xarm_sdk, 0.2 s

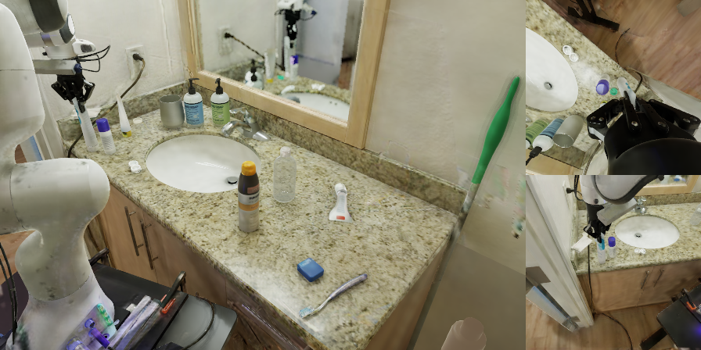R 513 411 155, 1 0 -100, -27 96 0, 11. Camera -312 -538 650, 77 30 -56, 36 -93 0
arm.set_servo_cartesian([512.5, 411.5, 155.5, -179.8, 0.3, -164.6])
arm.set_gripper_position(109)

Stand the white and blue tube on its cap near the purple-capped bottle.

arm.set_servo_cartesian([510.8, 411.7, 152.0, -179.8, -0.1, -164.6])
arm.set_gripper_position(422)
